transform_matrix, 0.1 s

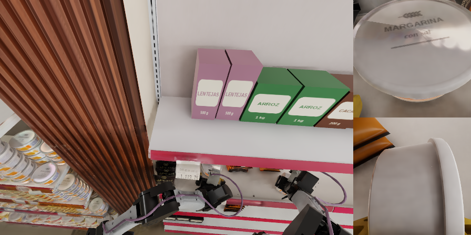R 277 -548 75, 51 -41 -75, -55 -83 8, 48. L 309 -160 25, 87 -15 -48, -18 -98 -3, 94. Camera -56 29 852, 71 3 -71, 6 -100 3
right matrix: 0.661 -0.547 0.514 0.277 -0.369 -0.833 -0.411 -0.548 0.653 0.082 -0.753 0.075; gripper: 0.048
left matrix: 0.463 -0.183 0.867 0.309 -0.115 -0.983 -0.146 -0.160 0.879 -0.032 -0.476 0.025; gripper: 0.094

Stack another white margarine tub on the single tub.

right matrix: 0.660 -0.548 0.514 0.277 -0.371 -0.833 -0.411 -0.548 0.653 0.081 -0.753 0.075; gripper: 0.005
left matrix: 0.470 -0.208 0.857 0.321 -0.118 -0.978 -0.173 -0.165 0.875 -0.020 -0.485 0.021
